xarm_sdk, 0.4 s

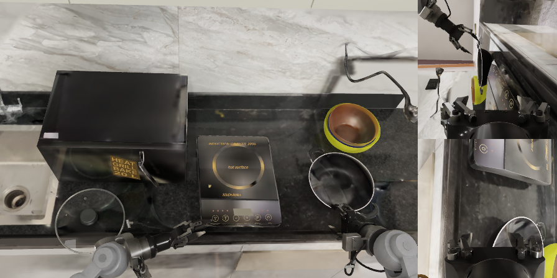R 433 -457 101, 59 17 -79, 79 4 61, 65. L 402 -65 104, 37 -91 -19, -7 18 -98, 87. Camera 3 -1 1250, 53 -6 -85, -3 -100 5
right.set_servo_cartesian([433.0, -457.1, 101.2, 142.4, -6.2, 97.7])
right.set_gripper_position(627)
left.set_servo_cartesian([402.3, -65.2, 103.5, -101.0, 0.0, -157.8])
left.set_gripper_position(845)

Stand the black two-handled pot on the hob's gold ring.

right.set_servo_cartesian([438.9, -474.7, 101.5, 147.2, -4.8, 91.5])
right.set_gripper_position(563)
left.set_servo_cartesian([402.3, -65.3, 103.5, -101.0, 0.0, -157.8])
left.set_gripper_position(850)
